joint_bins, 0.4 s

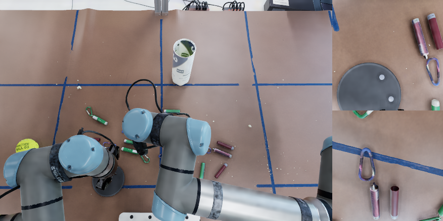R joints 19 -41 89 -117 90 -31, 365 -83 51, 11 -42 -90, 97 26 0, 14. L joints -16 -113 -111 -91 -101 -153, 258 150 51, 0 0 -100, 96 -28 0, 22. Camera 186 -20 795, 35 -1 -94, -2 -100 1

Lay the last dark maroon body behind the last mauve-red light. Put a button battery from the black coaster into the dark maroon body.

128 128 128 128 128 128 44 128 128 128 128 128 128 65
